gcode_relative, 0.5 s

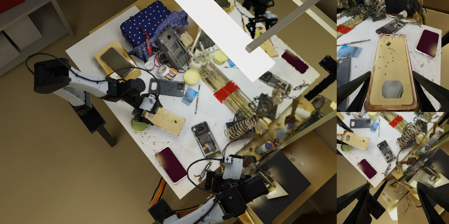R 250 -289 258, 33 36 -87, 71 -70 -2, 97. L 228 86 62, 35 -71 -61, -89 -46 2, 87. Camera 22 -255 1338, 19 24 -95, 79 -62 0

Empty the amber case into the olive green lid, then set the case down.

T1 G91 G1 X0.0 Y0.0 Z0.0 A0.0 B0.0 C0.0 S98.2
T2 G91 G1 X-57.6 Y-3.1 Z12.0 A1.4 B4.3 C15.6 S80.2
